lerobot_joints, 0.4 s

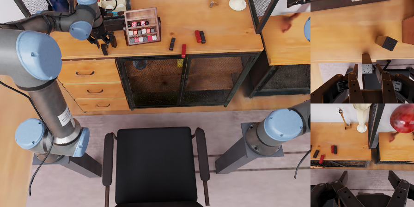R joints -71 -54 -112 -76 82 15, 375 -529 421, 48 1 -87, 2 -100 0, 87. L joints -99 -105 -112 -53 90 -9, 496 259 75, 0 0 -100, -1 -100 0, 40. Camera -280 -5 1078, 40 1 -91, -3 -100 -2
{"right_j1.pos": -71.3, "right_j2.pos": -53.5, "right_j3.pos": -111.9, "right_j4.pos": -76.4, "right_j5.pos": 81.8, "right_j6.pos": 14.8, "right_grip.pos": 100, "left_j1.pos": -99.0, "left_j2.pos": -105.5, "left_j3.pos": -111.8, "left_j4.pos": -52.7, "left_j5.pos": 90.1, "left_j6.pos": -9.2, "left_grip.pos": 46}

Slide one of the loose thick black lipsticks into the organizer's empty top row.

{"right_j1.pos": -71.3, "right_j2.pos": -53.5, "right_j3.pos": -111.9, "right_j4.pos": -76.4, "right_j5.pos": 81.8, "right_j6.pos": 14.8, "right_grip.pos": 100, "left_j1.pos": -99.0, "left_j2.pos": -105.8, "left_j3.pos": -112.1, "left_j4.pos": -52.0, "left_j5.pos": 90.1, "left_j6.pos": -9.2, "left_grip.pos": 0}
